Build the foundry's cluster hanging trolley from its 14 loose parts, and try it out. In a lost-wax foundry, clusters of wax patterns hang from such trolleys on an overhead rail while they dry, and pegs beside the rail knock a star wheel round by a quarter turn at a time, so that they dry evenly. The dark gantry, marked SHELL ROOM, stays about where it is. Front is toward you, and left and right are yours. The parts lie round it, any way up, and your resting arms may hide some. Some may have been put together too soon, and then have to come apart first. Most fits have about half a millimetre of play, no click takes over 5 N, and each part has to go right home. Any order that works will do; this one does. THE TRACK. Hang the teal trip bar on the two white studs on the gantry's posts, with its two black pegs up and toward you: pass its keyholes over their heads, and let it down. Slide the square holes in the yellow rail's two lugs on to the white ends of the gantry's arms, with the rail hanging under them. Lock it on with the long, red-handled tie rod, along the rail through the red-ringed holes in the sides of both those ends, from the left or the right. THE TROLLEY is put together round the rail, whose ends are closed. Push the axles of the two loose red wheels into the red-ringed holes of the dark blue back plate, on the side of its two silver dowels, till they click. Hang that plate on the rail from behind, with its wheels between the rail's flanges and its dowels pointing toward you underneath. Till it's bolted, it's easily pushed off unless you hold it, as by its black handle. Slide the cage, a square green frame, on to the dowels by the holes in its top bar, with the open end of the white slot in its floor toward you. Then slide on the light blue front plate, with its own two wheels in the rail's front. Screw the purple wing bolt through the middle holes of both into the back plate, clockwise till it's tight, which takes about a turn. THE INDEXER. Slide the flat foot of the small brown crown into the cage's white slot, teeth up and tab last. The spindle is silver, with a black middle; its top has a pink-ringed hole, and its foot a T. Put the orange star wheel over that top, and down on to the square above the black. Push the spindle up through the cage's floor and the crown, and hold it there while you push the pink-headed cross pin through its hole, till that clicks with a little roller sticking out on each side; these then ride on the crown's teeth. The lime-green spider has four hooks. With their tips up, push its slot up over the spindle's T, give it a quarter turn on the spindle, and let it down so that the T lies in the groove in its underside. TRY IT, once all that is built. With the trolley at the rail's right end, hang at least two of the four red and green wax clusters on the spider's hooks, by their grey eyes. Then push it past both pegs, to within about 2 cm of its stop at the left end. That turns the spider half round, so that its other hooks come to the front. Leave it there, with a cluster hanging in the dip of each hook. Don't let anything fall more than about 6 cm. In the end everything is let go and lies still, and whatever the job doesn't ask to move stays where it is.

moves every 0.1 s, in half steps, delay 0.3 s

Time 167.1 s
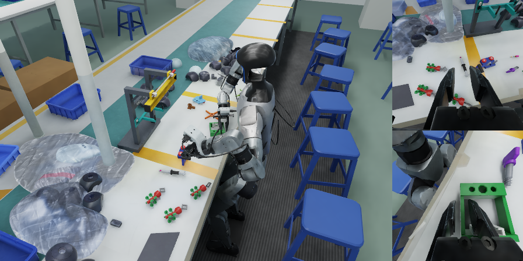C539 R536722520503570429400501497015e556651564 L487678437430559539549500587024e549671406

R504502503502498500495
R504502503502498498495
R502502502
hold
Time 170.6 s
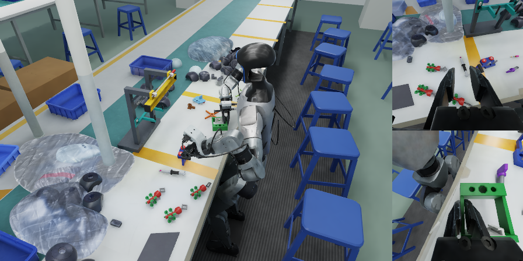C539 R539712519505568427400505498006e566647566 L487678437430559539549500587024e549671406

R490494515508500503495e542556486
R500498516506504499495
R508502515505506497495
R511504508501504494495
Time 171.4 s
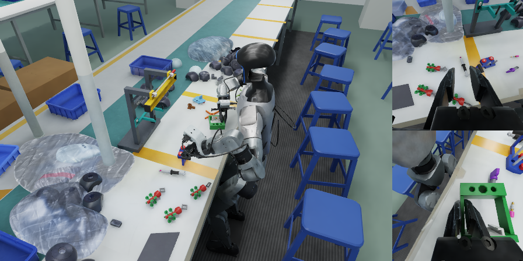C539 R535710519503570429400499495006e576660564 L487678437430559539549500587024e549671406

hold
hold
hold
hold
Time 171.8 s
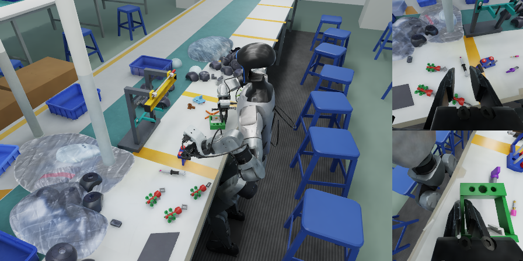C539 R536710520502570429400500497006e577660564 L487678437430559539549500587024e549671406

R489490490489506492495
R475478480478512483495
R455460465462524468495
R448450456452530457495
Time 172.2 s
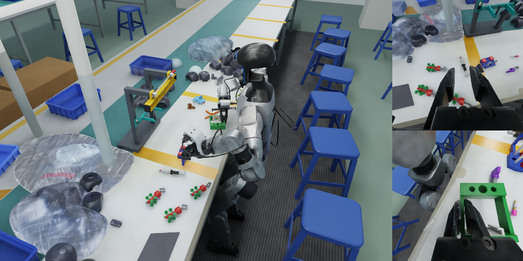C539 R536710520503570428400501497006e576661563 L487678437430559539549500587024e549671406

R443444449445532448495
R439442449441534445495
R437440448441534445495
R436438450441534445495
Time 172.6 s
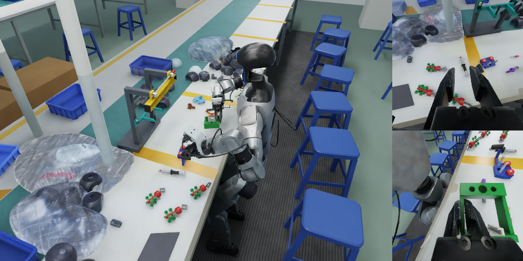C539 R526702512503549413403521509006e569667562 L487678437430559539549500587024e549671406

R432436450441534447495
R430434452441534449495
R432436456444532454495
R433438458446530456495
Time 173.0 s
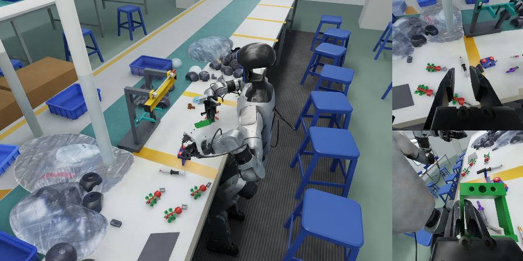C539 R515692503494517402417554514006e561673558 L487678437430559539549500587024e549671406

R448448468458524466495
R461456476467518475495
R479472489484508488495
R491482495491502495495
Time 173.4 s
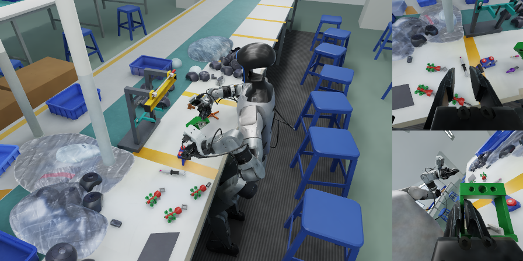C539 R505684496478493403435575509006e557679553 L487678437430559539549500587024e549671406

R496492499
R498490500
R498490498
R498488498
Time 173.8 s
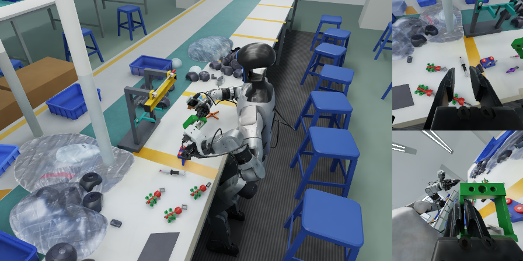C539 R501681494472486405442581505006e556681551 L487678437430559539549500587024e549671406

R498492498
R500494498
hold
hold
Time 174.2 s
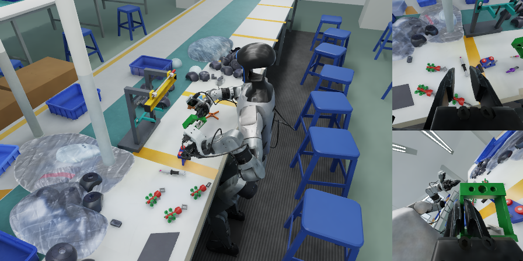C539 R501681494472485405442581505006e556680551 L487678437430559539549500587024e549671406

hold
hold
L499494496498502514500
L495488493496502526500
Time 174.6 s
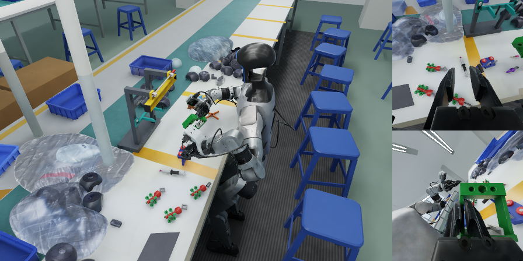C539 R501680493472485405442581504006e556680551 L487678437430559539549500587024e550671407

L487478492491502547515
L484468502487508561515e581534528
L480474538483526562508e562530529
L477476574477542559500
L482496611484554540500
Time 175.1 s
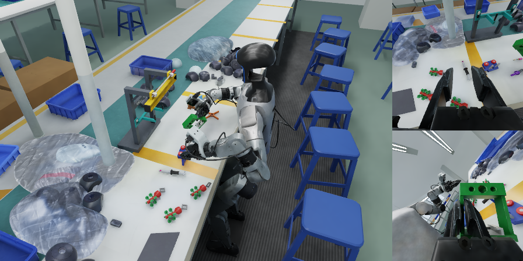C539 R501680493472485405442581504006e556680551 L487677436421547540549508587034e555676409

L492516628491558521500
L503534636503558508500
L513544637512556504500e456516508
L526548631524554514500e483538532
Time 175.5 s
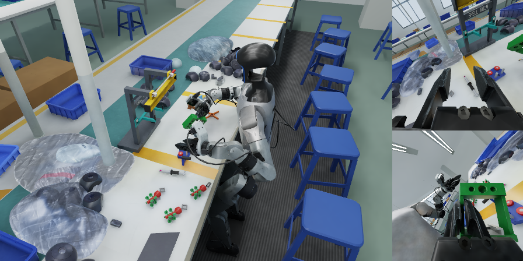C539 R501680493472485405442581504006e556680551 L483674449421527555562531573039e560680413

L536546626535550523500
L543538605539542538500
L550530590538536546500
L549520566533528549500
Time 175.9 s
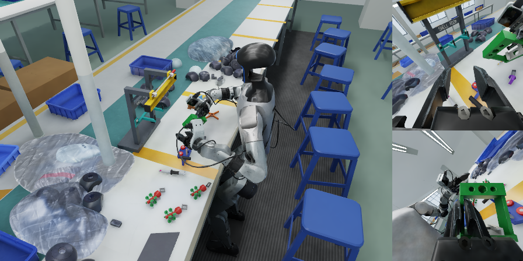C539 R501680493472485405442581504006e556680551 L484681470441516579579529553039e553685416

L547512549529522549500
L542506532522516542500
L535502525519512533500
L524496518511508520500
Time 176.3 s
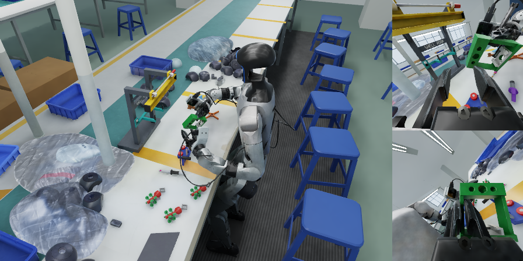C539 R501680493472485405442581504006e556680551 L490686483455485588580538547039e555694429

L516494512507506509500
L513492510503504505500
L511492510504504503500
L509490509504504503500
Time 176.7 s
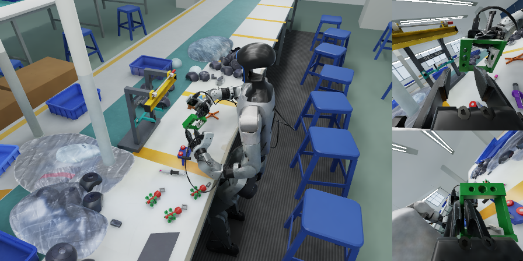C539 R501680493472485405442581504006e556680551 L494688486462471588575546547039e553697435

L507490509
L507490507
L503494505
L502494502
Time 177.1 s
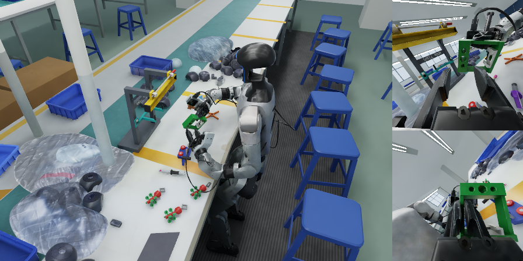C539 R501680493472485405442581504006e556680551 L495688486464470588575547547039e553697435

hold
hold
hold
hold
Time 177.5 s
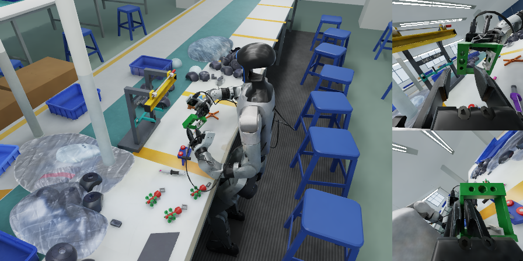C539 R501680493472485405442581504006e556680551 L495687487464469588575547547039e553697435

L494496513498500502500
L490490529497500506500
L486488542495500505500
L485490546
L488494539
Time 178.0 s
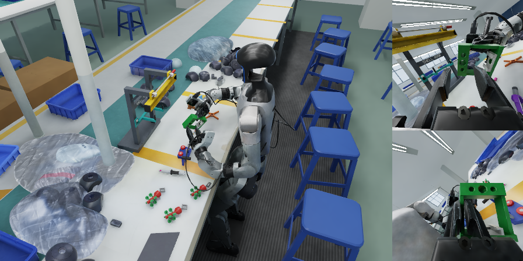C539 R501680493472485405442581504006e556680551 L494685489465468588574547547039e552698436

L492496529
L495500518
L499500510
L499502504498500500462
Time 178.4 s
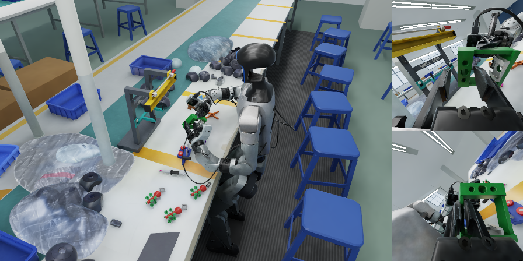C539 R501680493472485405442581504006e556680551 L492684495465469588574549546039e550699439

L500502502498500500462
L500502502500500500476
L498500500500498500479
L498500500500498500479
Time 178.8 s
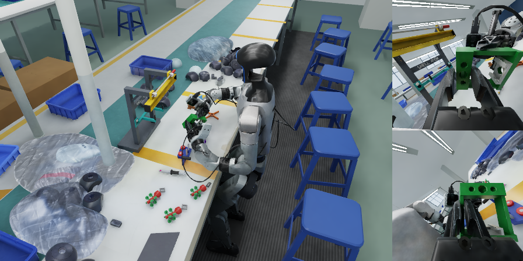C539 R501680493472485405442581504006e556680551 L492684496466469589574549546024e549699440

L498500500500500500478
hold
hold
hold
hold
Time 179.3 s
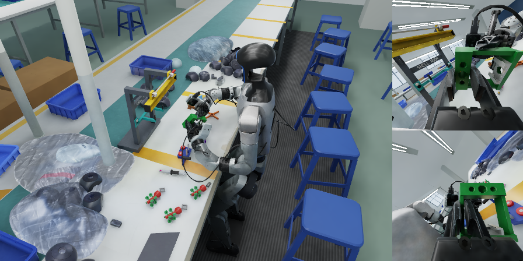C539 R501680493472485405442581504006e556680551 L492684496466469589574549545023e549699440

R500502500500500500516
R500502500500500500516
R500502500500500500513
hold
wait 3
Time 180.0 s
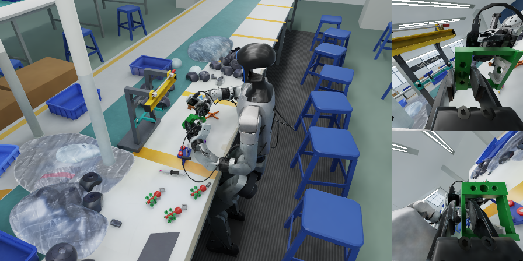C539 R501680493472484405441581504020e556680551 L491684496465470589574549546023e549699440

hold
hold
hold
hold
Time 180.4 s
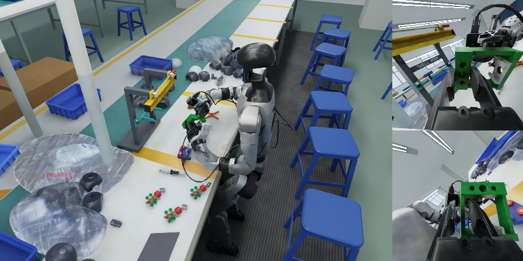C539 R501680493472485405442581504020e556680551 L492684496466470589574549546023e549699440

R505502519
R513506538
R514508555
R516506557
R514504559
R516504559
R508502540
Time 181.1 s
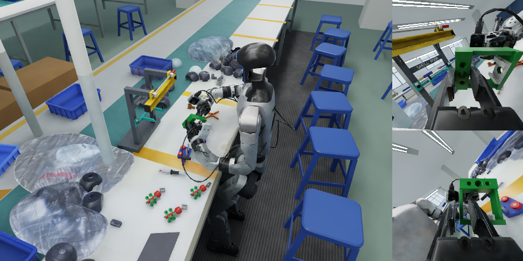C539 R503681500472485405442581504020e558679554 L492684496466470589574549545023e549699440

R503500521
R497498508
R497498506
R497498506
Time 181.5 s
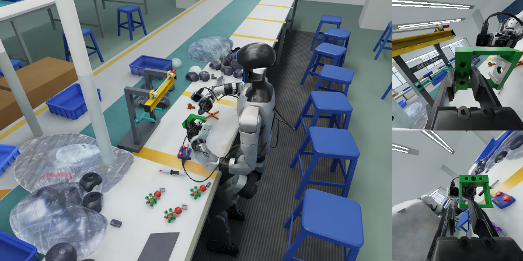C539 R506682507472485405442582503020e561676556 L492684496466469589574549545023e549699440

R497496504
hold
hold
hold
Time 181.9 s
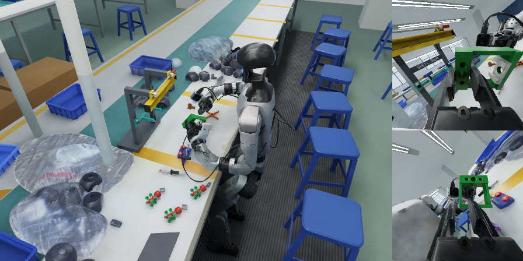C539 R506682508472484405442581504020e561676556 L492684496466469589574549546023e549699440

hold
L504498499501508490490
L506496499505516479490
L512496498510526461490
L517496496511532449490
L521494495513538441490
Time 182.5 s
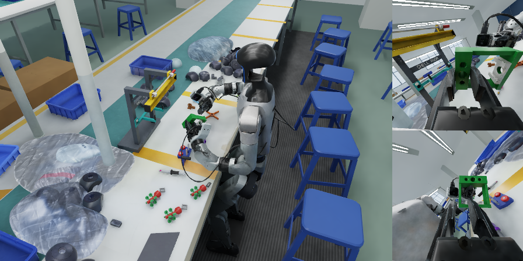C539 R506682508472485405442581504021e561676556 L492683496467470589576547544023e549699439

L523492495515542436490
L523492495516544434490
L523492493516546432490
L523490493516546432490
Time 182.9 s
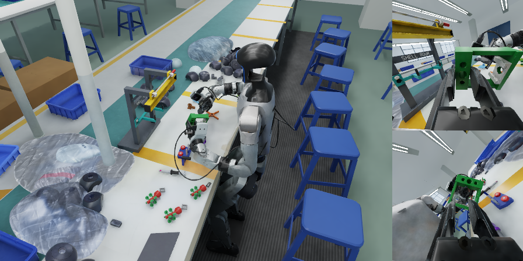C539 R506682508472485405442581504021e561676556 L494682495476472593593521531023e548697434

L525486492518546432490
L523486491517542438490
L520488491515540441490
L513490492511530455490
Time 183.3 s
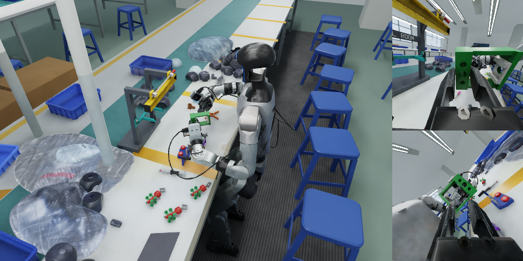C539 R506682508472485405442581504021e561676556 L498680494488471595598480506023e545695429

L509494491509522465490
L505496493505512480490
L501498494503506492490
L499500496
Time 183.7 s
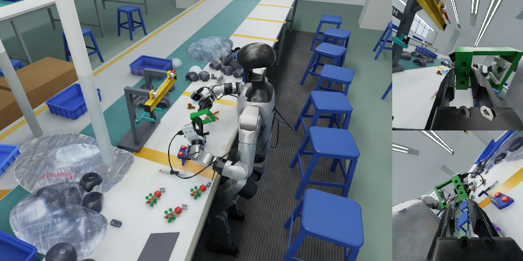C539 R506682508472485405442581504021e561676556 L501678493498465594586451483023e542693426

L499500496
L496500497
L496500497
L496500497
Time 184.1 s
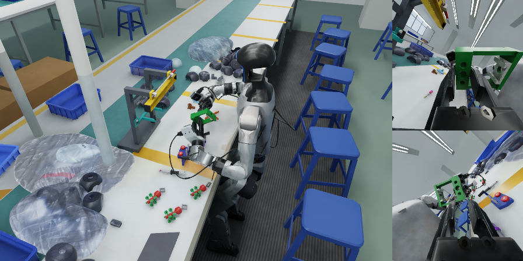C539 R506682508472485405442581504021e561676556 L502678493500464593582446479023e542692426

hold
hold
R499500492509498509500
R498498484518494517500
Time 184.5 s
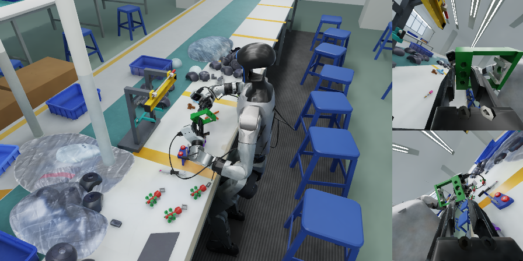C539 R506682508472485405442581504021e561676557 L502678493500463593582446479023e542692426

R498500471534490527515
R499504464544488533515
R502506460545486535509
R499506462544486535500
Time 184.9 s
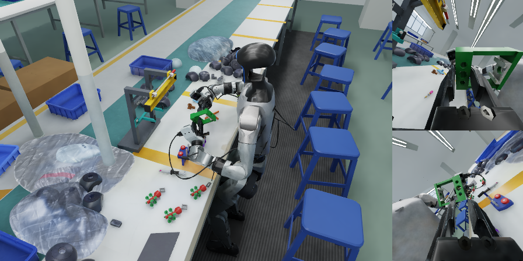C539 R505681506475488404437577507024e560675557 L502678493500463593582447479023e542692426

R500506470534490527500
R499508478527492520500
R499508490517496510500
R499508496509498505500
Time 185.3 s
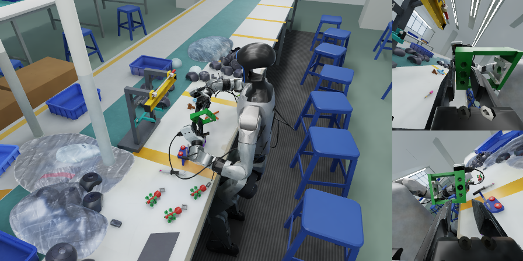C539 R505680499484510402420557519035e556672558 L502678493500463593582447479023e542692426

R500508500
R500506500
R500506500
R500506502
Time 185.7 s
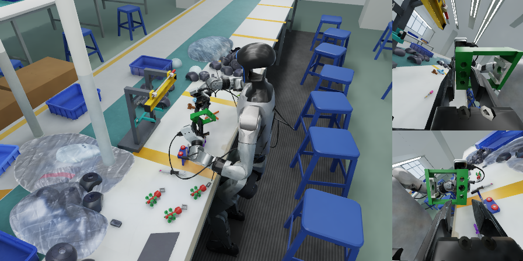C539 R505681498485515402417552521035e554671558 L502678493500463593582447479023e542692426

R500506502
hold
hold
hold
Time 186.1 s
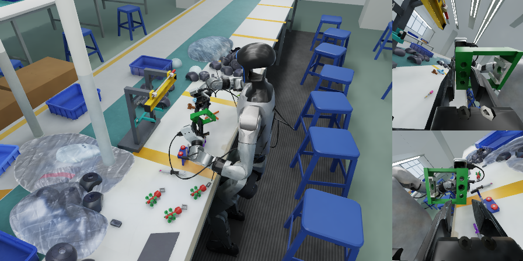C539 R505681498485516402417551521035e554671558 L502678493500463593582447479023e542692426

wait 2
R498500486
R498502473498502498500
R495502463
R496502459
R497502465
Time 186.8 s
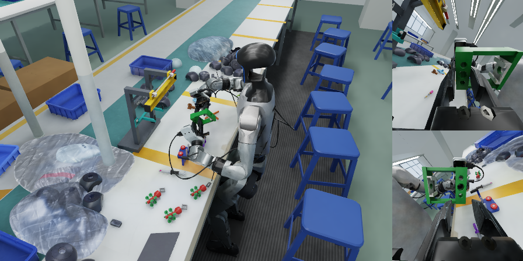C539 R505682497484517403417552522035e554672557 L502678493500463593582447479023e542692426

R500500472
R500498484
R501496490
R503496494498498500465
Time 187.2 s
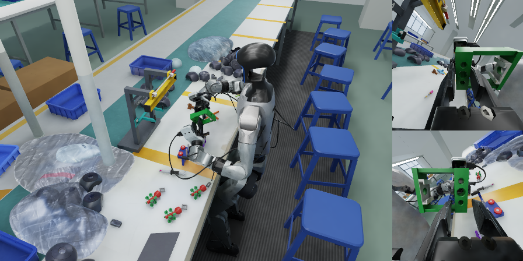C539 R504683492483516403418552523035e552674555 L502678493500463593582447479023e542692426

R503496494498498500465
R501496494498498500478
R501496496500498500478
R503496496498498500478
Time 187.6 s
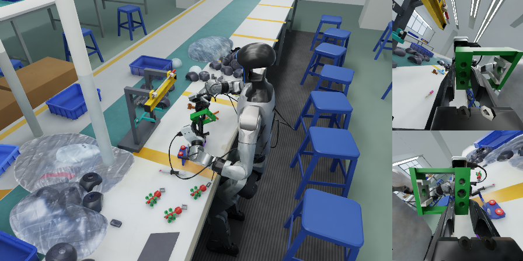C539 R504683490484516403418552523022e551674555 L501678493500463593582447479023e542692426

R503498496
R502498498
R502498498
R502498498
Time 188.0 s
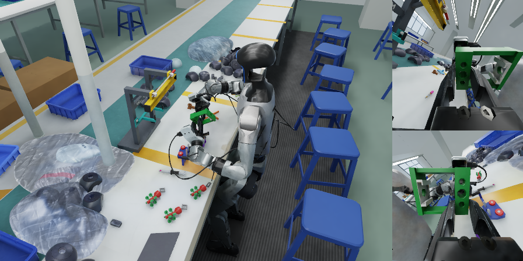C539 R504683490484516403418552522022e551674554 L501678493500463593582447479023e542692426

R502498498
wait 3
L502500500498500498516
L502500500498500498516
L500500500500500498514
R495502503
R495502503
R495502503
R497502504
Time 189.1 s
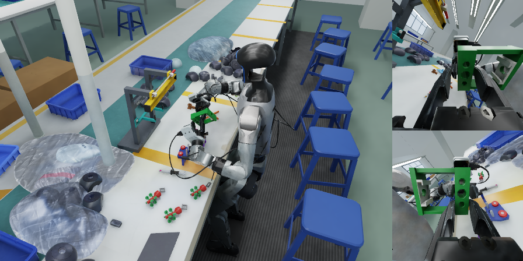C539 R504682489486515402418553520022e551675554 L502678493500464593582446479037e542692426

hold
hold
hold
hold
hold
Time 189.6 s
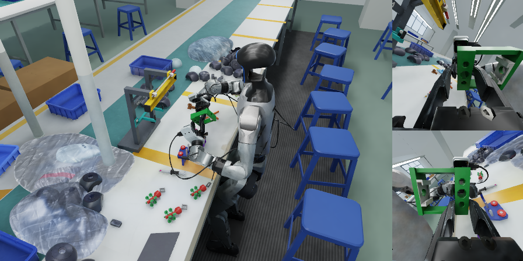C539 R504683490485515402418553521022e551674554 L502678493500463593581446479037e542692426

L499508476
L501518454
L497524437
L496524433
L496516455
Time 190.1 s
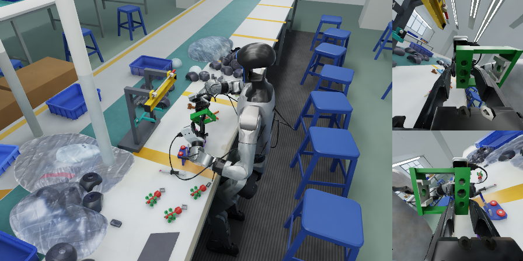C539 R504683490485516402418553521022e551674554 L502679491500463593581446479037e542692425

L497508477
L499502494
L498502498
hold
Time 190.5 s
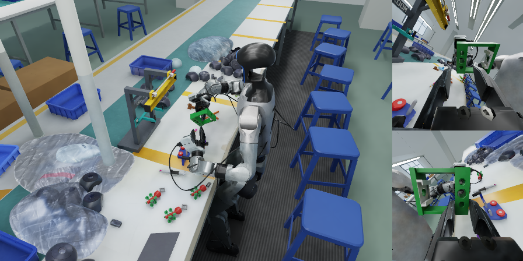C539 R504683490485516402418553521022e551674554 L502682482500463593581446478037e544690422

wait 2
L497500492489498494500
L492498483478496487500
L490496472465492479500
L485494465459490474500
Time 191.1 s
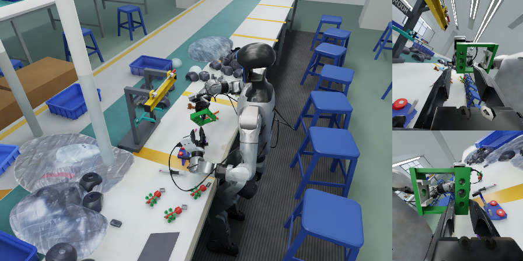C539 R504683490485516402418553521022e551674554 L501683481499464593581446479037e544689421

L484504459452488469500
L480512457448488466500
L480526455446486466500
L479536452444486466500
